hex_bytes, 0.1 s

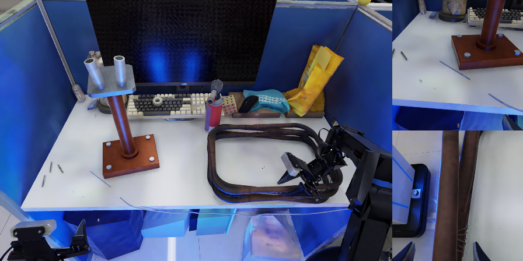R 306 646 379, -71 68 -17, -7 16 98, 46. L -308 581 226, -6 25 97, 100 -5 7, 88. Camera 719, 3 72 70, 100 -4 0

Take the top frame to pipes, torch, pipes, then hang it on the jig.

7F78018018008008009BC800800800800800800000
